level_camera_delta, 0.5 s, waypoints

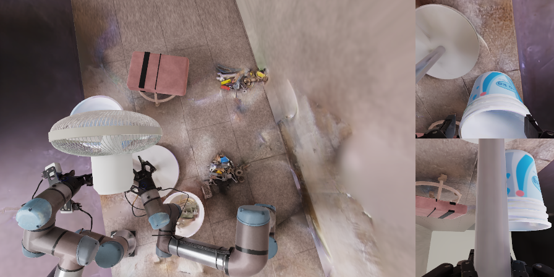R -260 1017 123, -45 27 85, -88 1 -48, 37. L -444 944 65, 1 88 48, -100 1 -1, 88. Camera 1363, 8 97 23, 100 -8 0

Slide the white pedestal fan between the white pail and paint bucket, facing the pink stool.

R492494493500502501463
